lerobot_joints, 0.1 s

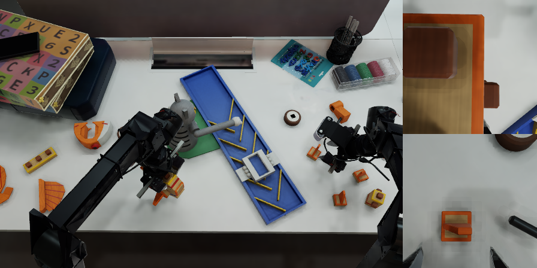R joints -16 110 81 -46 -28 -66, 414 -337 54, 31 39 -87, 80 -60 2, 53. L joints -30 108 99 -79 7 -85, 300 102 126, -7 -11 -99, 82 -58 1, 31. Camera 5 1 938, 47 2 -88, 0 -100 -2
{"right_j1.pos": -15.6, "right_j2.pos": 109.9, "right_j3.pos": 80.8, "right_j4.pos": -46.0, "right_j5.pos": -28.0, "right_j6.pos": -65.9, "right_grip.pos": 60, "left_j1.pos": -30.5, "left_j2.pos": 108.0, "left_j3.pos": 98.9, "left_j4.pos": -79.4, "left_j5.pos": 6.5, "left_j6.pos": -84.5, "left_grip.pos": 36}

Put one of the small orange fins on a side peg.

{"right_j1.pos": -15.8, "right_j2.pos": 110.1, "right_j3.pos": 80.9, "right_j4.pos": -46.8, "right_j5.pos": -28.1, "right_j6.pos": -66.1, "right_grip.pos": 61, "left_j1.pos": -30.5, "left_j2.pos": 108.0, "left_j3.pos": 98.9, "left_j4.pos": -79.4, "left_j5.pos": 6.5, "left_j6.pos": -84.5, "left_grip.pos": 0}
